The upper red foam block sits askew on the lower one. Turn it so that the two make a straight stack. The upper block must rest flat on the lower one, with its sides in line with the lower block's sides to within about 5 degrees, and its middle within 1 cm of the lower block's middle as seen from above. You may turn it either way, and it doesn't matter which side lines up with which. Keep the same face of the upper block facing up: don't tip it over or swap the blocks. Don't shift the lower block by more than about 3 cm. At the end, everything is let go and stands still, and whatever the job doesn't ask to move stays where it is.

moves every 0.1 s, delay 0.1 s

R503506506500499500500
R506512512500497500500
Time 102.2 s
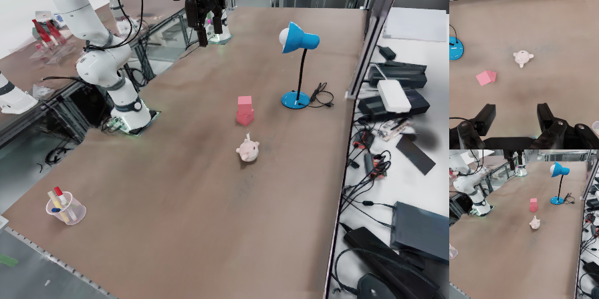C548 R482572418500600499452499412065e376519469

R514526525500494500500
R521538537500491499500
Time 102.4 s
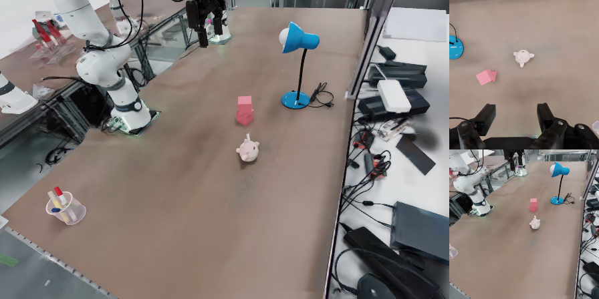C548 R483574420499600499454499411065e376519470

R526553548500488499500
R528562555501487499500
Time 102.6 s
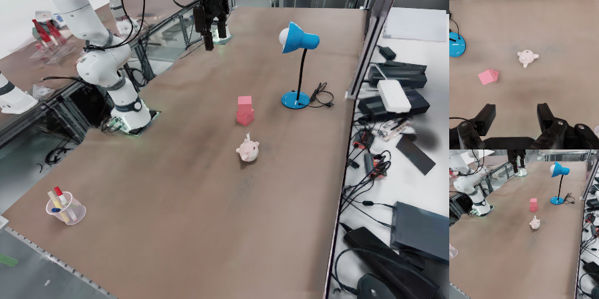C548 R487580426499600499459498409065e376519470

R527568557501486499500
R527571556501486499500
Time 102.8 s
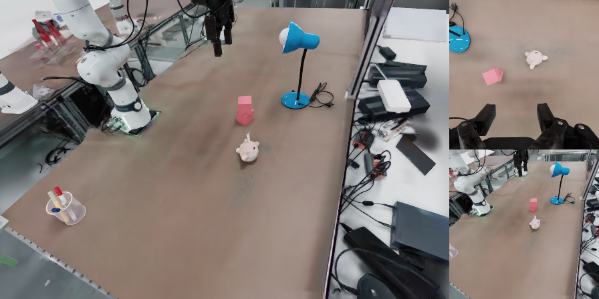C548 R491591435499600498465498406065e377519471

R526573553501486499500
R525575551502485499500
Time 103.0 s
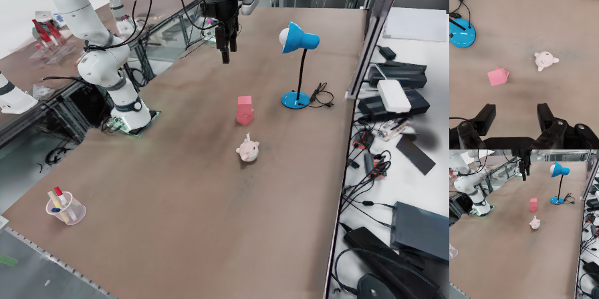C548 R495602443499600498472498404065e379519472

R523577546502485499500
R522579542502485499500
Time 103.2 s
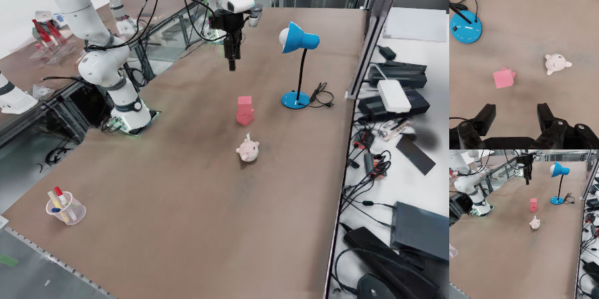C548 R499613450499600498479498402065e383520472

R518577533502486499500
R515574527502487500500
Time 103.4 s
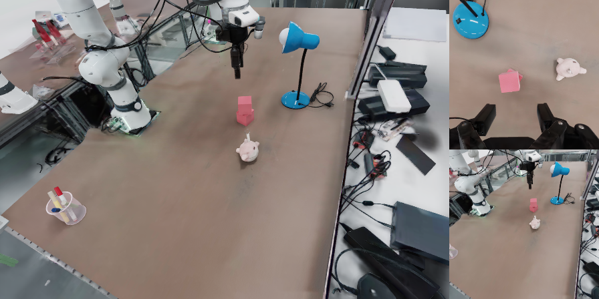C548 R502626456499600499486499401065e387521472

R511563518501491500500
R508553511501494499500
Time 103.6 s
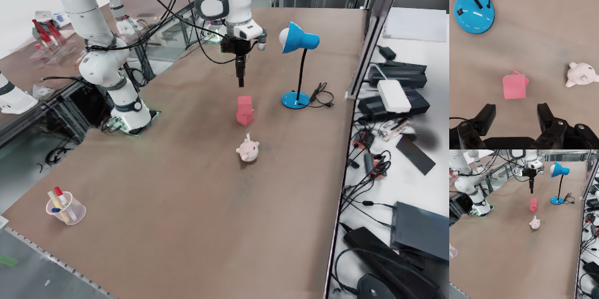C548 R503637460499600500491500400065e392523471

R506537506500497499500
R504525503
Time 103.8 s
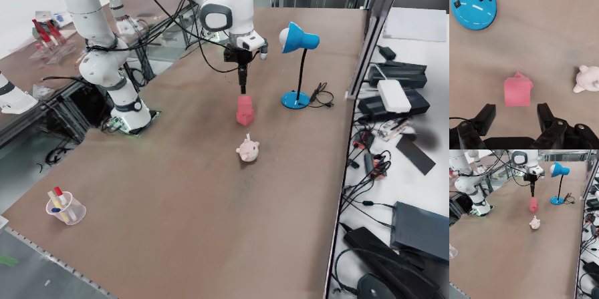C548 R504645461499600501493501400065e396525471

R502512502
R502503501
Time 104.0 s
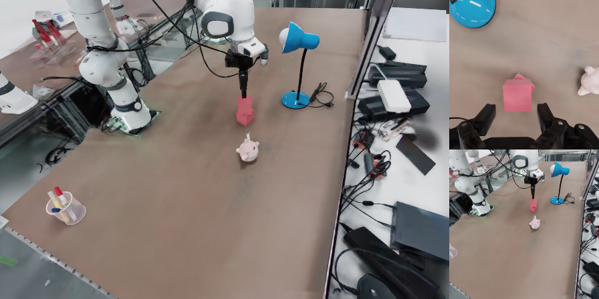C548 R504648461498600501493501400065e398525470

hold
R501498500
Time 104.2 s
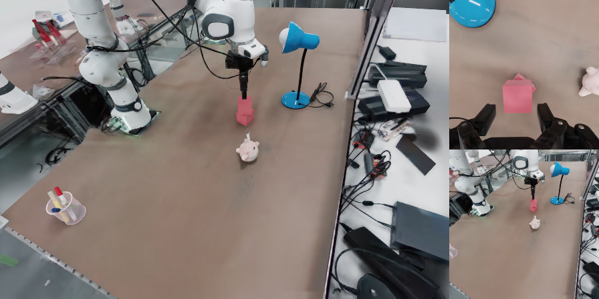C548 R504648461498600501493501400065e398526470

R501498500
R501498500
R500498500
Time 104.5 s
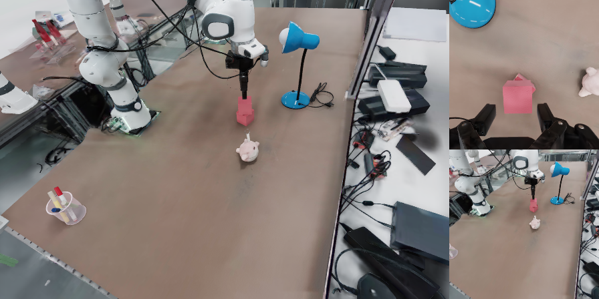C548 R505648461499600501493501400065e398526470

hold
R498498499
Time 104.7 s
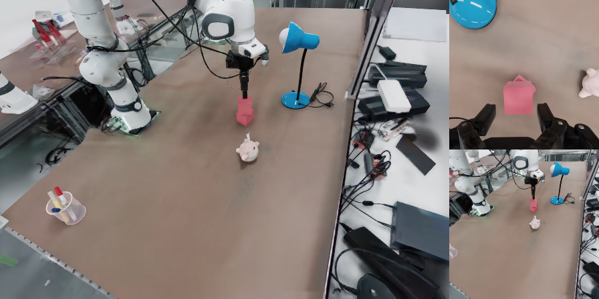C548 R505648461499600501493501400065e398526470

R498498499
R498498499
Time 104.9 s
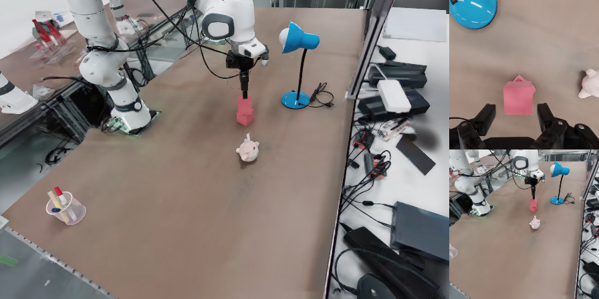C548 R505648461499600500494500400065e398526470

R498498500
R499498500
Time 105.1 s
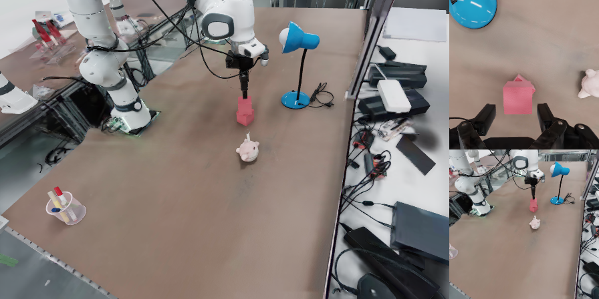C548 R505648461500600500494500400065e398525470

hold
hold
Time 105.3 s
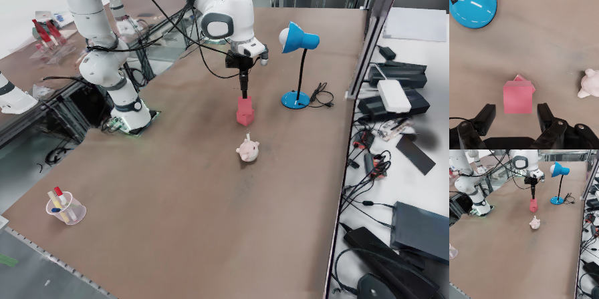C548 R504648461500600500494500400065e397525471

hold
hold
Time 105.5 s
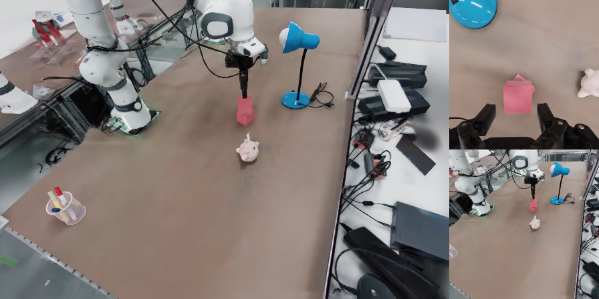C548 R504648461500600500494500400065e397525471

hold
R500508500
R499514500
R500520500
R501524500
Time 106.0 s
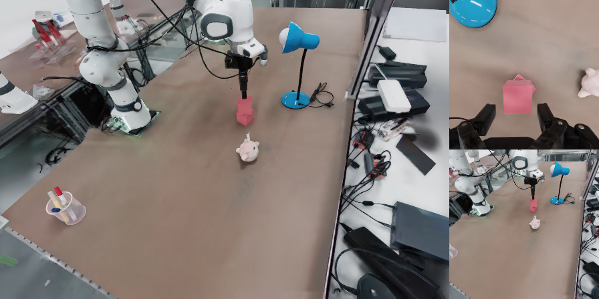C548 R504649461500600500494500400065e397525471

R503524500
R504523500
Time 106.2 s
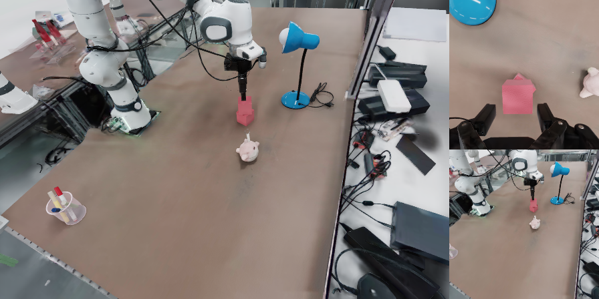C548 R503652462500600500495500400065e398526470

R505521500
R505520499
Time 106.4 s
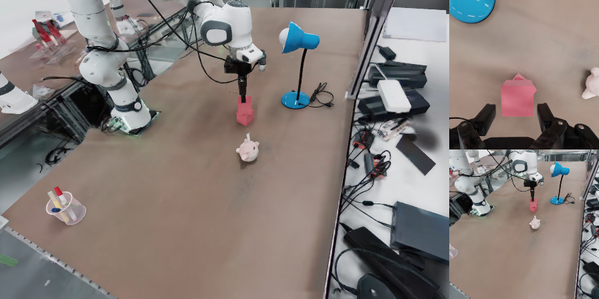C548 R503655462500600500495500400065e399526470

R505519499
R505520499
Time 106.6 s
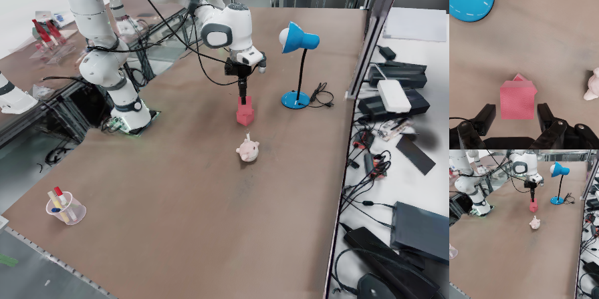C548 R503657462500600500495500400065e400527470

R505521499
R505522499
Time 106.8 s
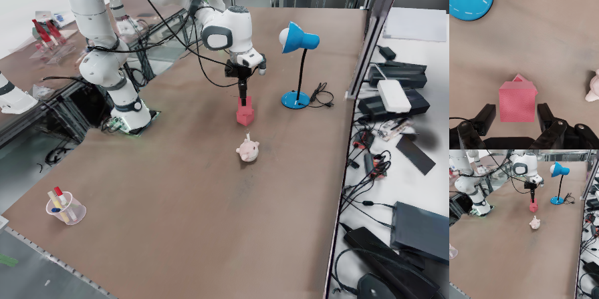C548 R503659462500600500495500400065e401527470

R505522499
R505521498
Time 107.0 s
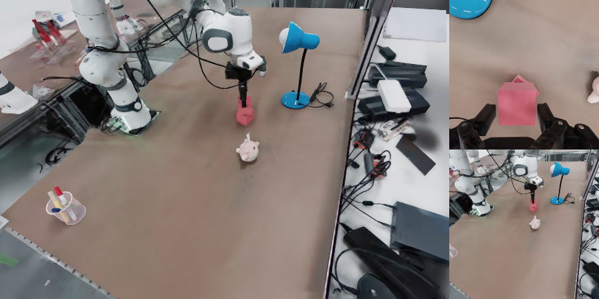C548 R503661462500600500495500400065e402528470

R505516498
R505512498
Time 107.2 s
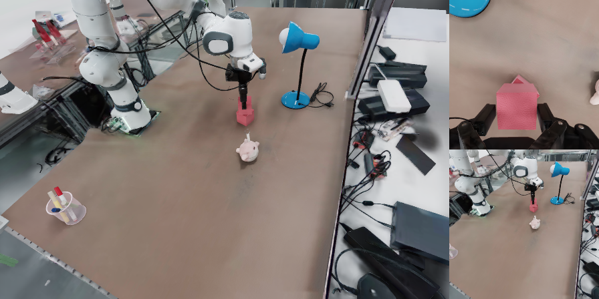C548 R503663462500600500496500400065e403529469

R504508498
R504506498
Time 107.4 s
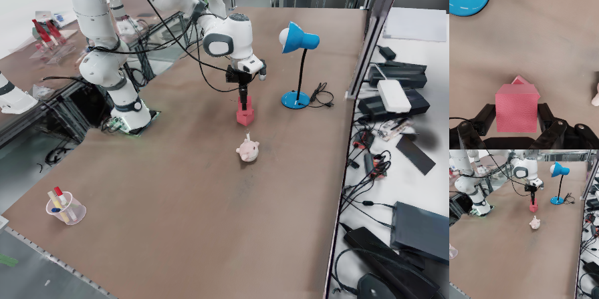C548 R503664462500600500496500400065e404529469

R504505498
R504505498
R504505498
R504504498
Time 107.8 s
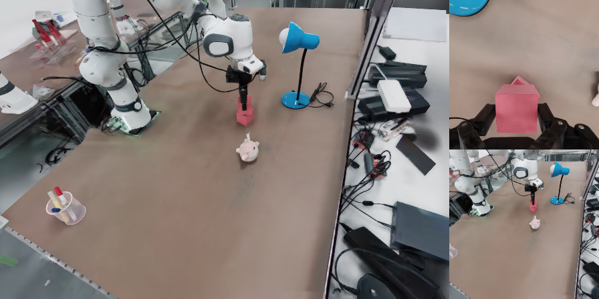C548 R503664462500600500495500400065e404529469

R504503498
R504501498
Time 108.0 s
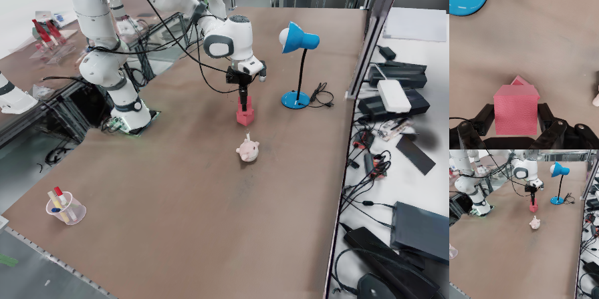C548 R503665462500600500494500400065e405529469

R504499499
R503498500
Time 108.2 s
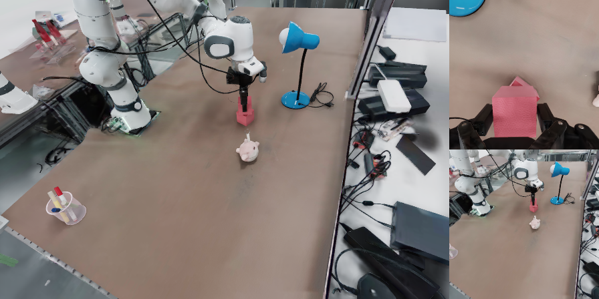C548 R504666461500600500494500400064e405530469

hold
hold
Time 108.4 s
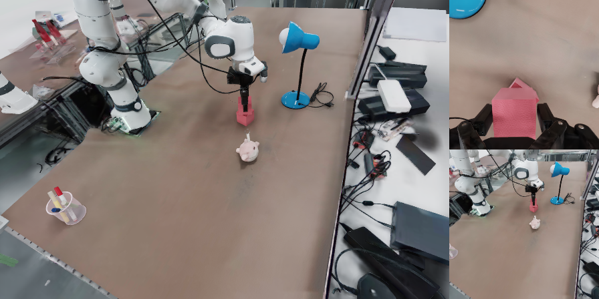C548 R505665461500600500494500400064e406530469

R498500501
R497500500
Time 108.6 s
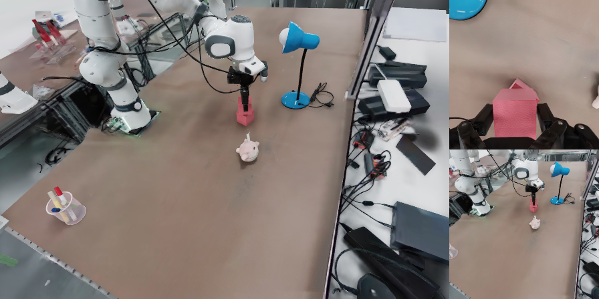C548 R505665461500600500494500400064e406530469

R497500500
R497500500
R497500500
R498500500
hold
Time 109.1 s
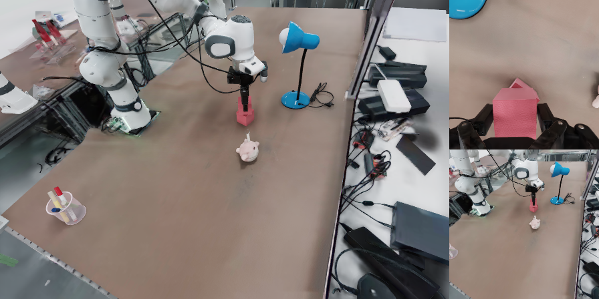C548 R504665461500600500494500400064e406530469

hold
hold
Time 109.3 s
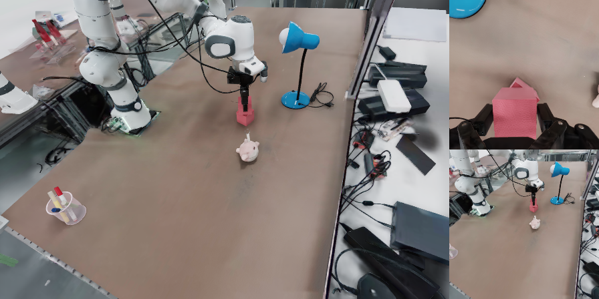C548 R504665461500600500494500400064e406530469

hold
R500499500500500500460
R500499500500500500460
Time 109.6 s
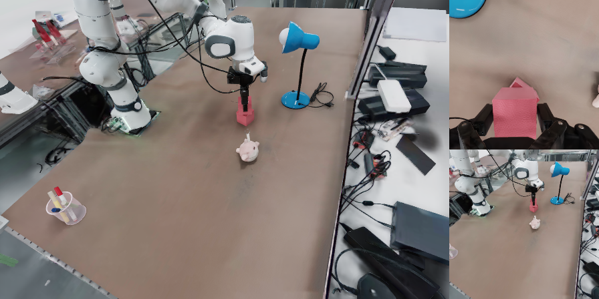C548 R504665461500600500494500400064e406530469

R500499500500500500460
R500499500500500500460
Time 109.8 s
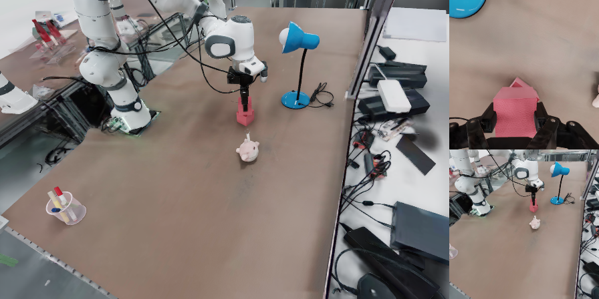C548 R504665461500600500494500400051e406530469

R500499500500500500460
R500499500500500500460
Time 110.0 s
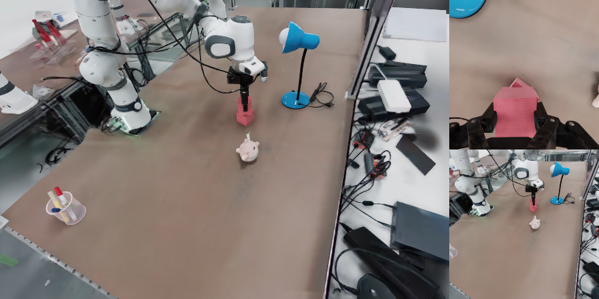C548 R504665461500600500494500400051e406530469

hold
hold
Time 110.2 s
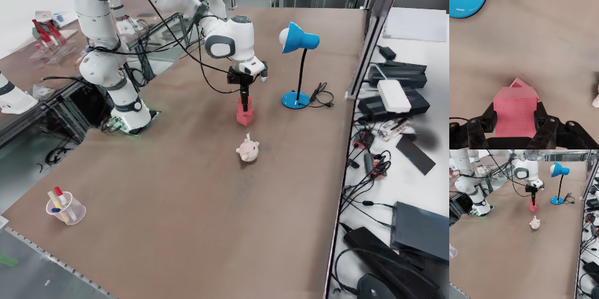C548 R504665461499600500494500400051e406530469

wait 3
R500493500
R499486500
R499486500
R499488500
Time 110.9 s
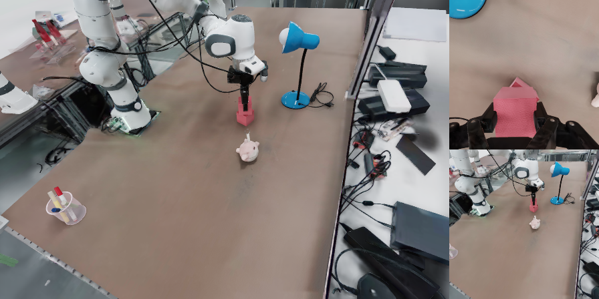C548 R505664461499600500494500400051e405529469

R498492501
R498496501
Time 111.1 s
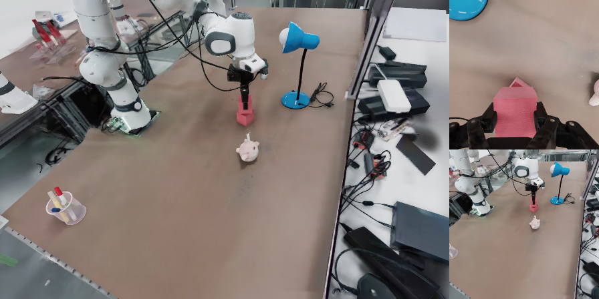C548 R505662461499600500494500400051e404529469

R498499501
R498499502
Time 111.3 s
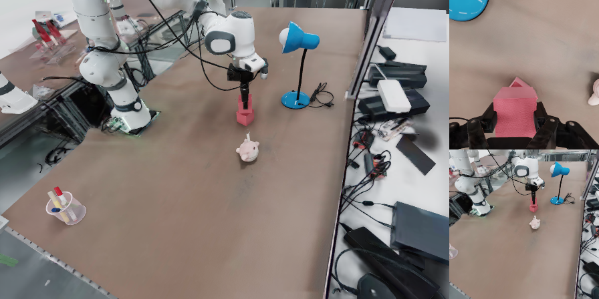C548 R505662461499600500494500400051e404529469

R498499502
R498499502
R498499501
R498499501
R498499501
R498500501
R498500501
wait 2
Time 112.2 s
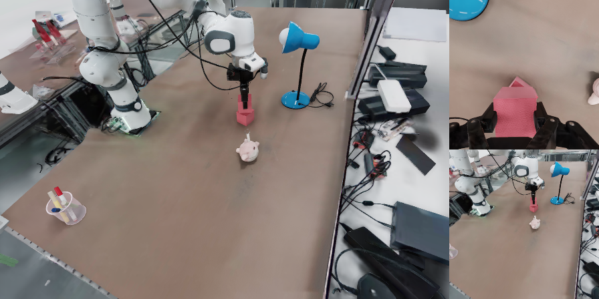C548 R504662461499600500494500400051e404529469

hold
hold
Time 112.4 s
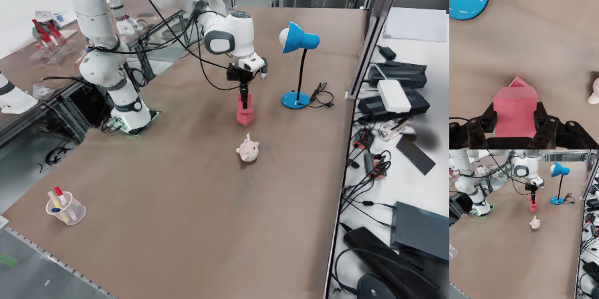C548 R504662461499600500494499400051e404529469

hold
R501501501501509499490
R501501501501517499490
R501500500501528499490
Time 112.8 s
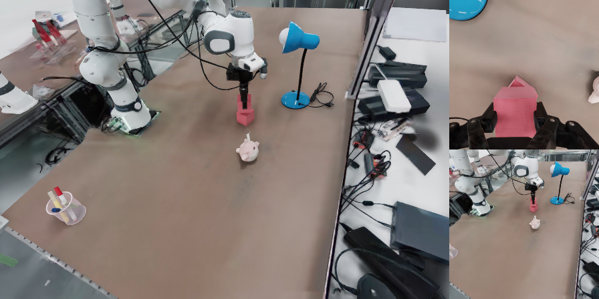C548 R504662461499600500488499401051e404529469

R501500500501536499490
R502501500501539499490
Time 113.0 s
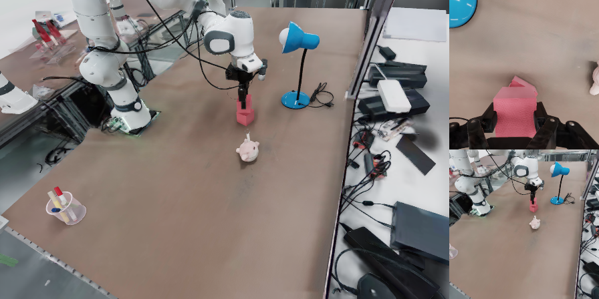C548 R504662461499600500472499404051e404529469

R502501500500540499490
R502504501500534499490
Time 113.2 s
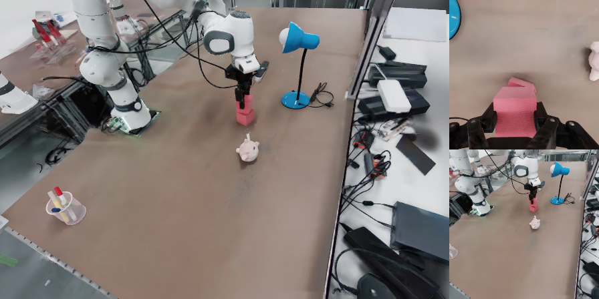C548 R504662461499600500453499412051e404528470

R502506501501528499490
R502508501501518499490
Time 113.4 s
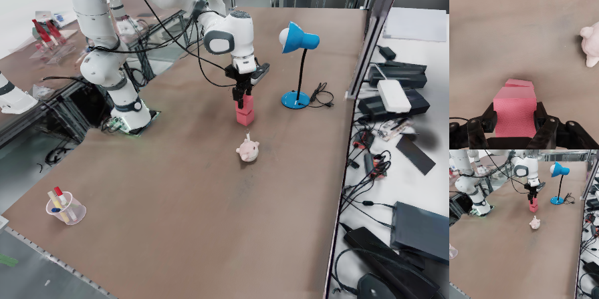C548 R503662461499600499440499420051e404529470

R503510500501510499490
R504509499501506499490
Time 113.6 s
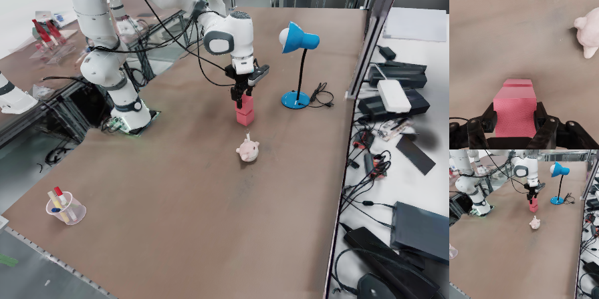C548 R503663461498600499436498424051e404529471

R505508500501504498490
R506507500501503498490
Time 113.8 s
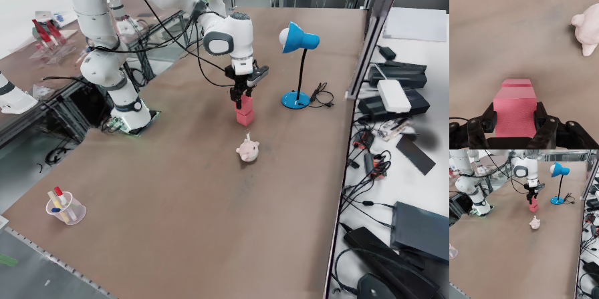C548 R502663461498600500435499424051e404529470

R507507501
R507506501
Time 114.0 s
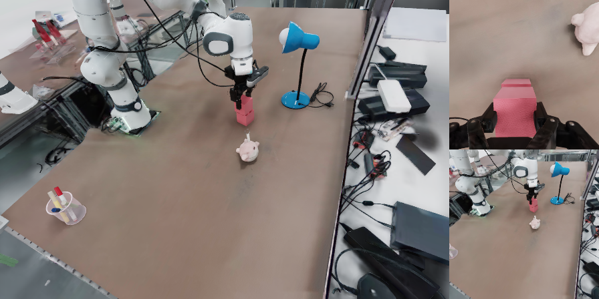C548 R502663461499600500434499425051e404529470

R507506501
R506506500
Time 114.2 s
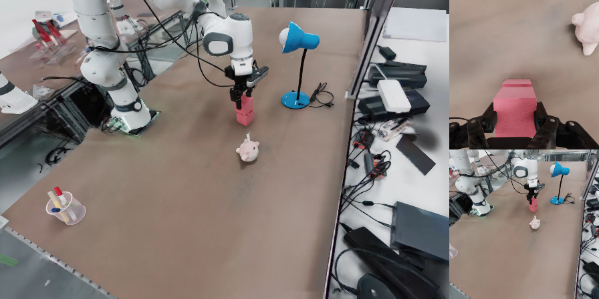C548 R503663461500600500434500425051e404529471

R504505500
R503504500
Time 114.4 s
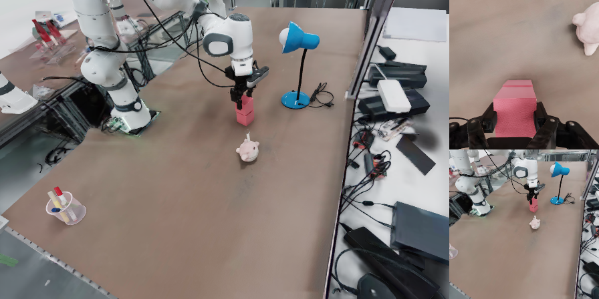C548 R503664461500600500433500426051e404529471

R502502500
R502500500
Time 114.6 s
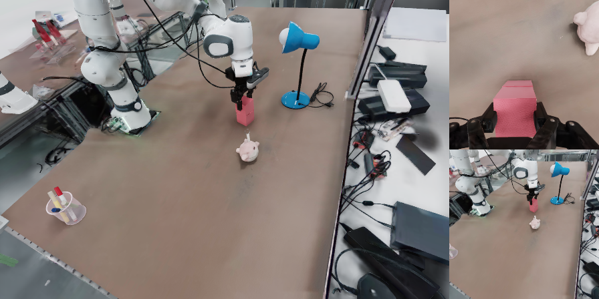C548 R503665461500600500433500426051e405529471

R502498500
R502498500
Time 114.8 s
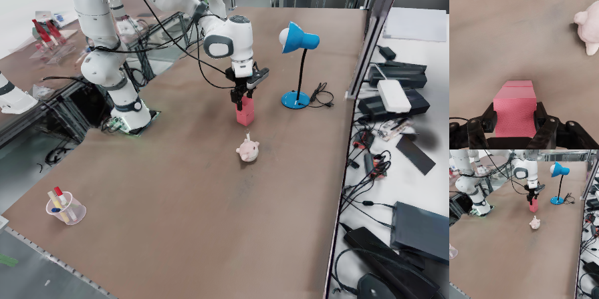C548 R504665461500600500433500426051e405529471

R502498500
R502498500
hold
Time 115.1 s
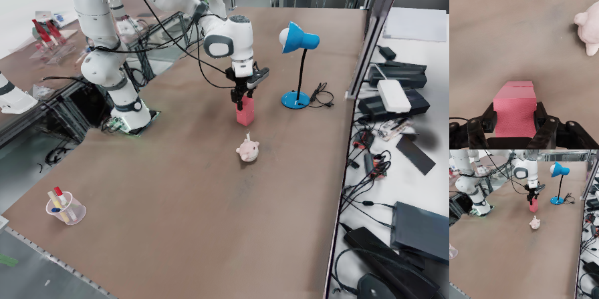C548 R504665461500600500433500426051e405529471

hold
hold
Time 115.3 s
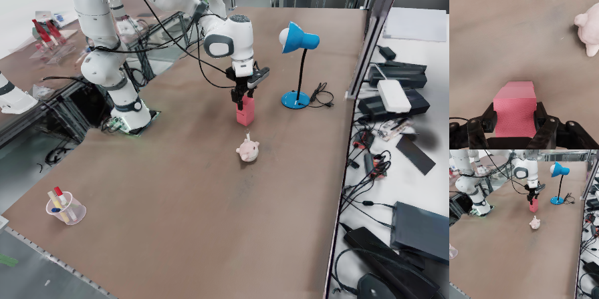C548 R504664461501600500433501426051e405529471

hold
hold
R499501500500500501514
